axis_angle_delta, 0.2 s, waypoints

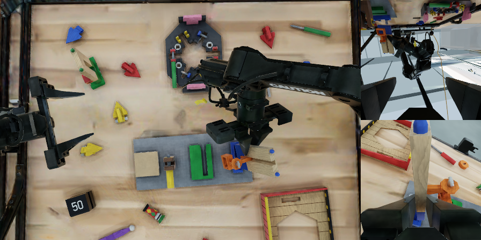R -25 -133 101, -81 -4 -58, -27 91 32, 12. L 51 218 184, 22 -97 -8, 98 21 7, 80. Camera 3 -4 870, 5 3 -100, 0 -100 -3

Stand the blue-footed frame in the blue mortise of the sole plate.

right position: -0.2 1.2 -1.0; rotation: -0.87 0.18 -0.47 18.7; gripper: 0.0
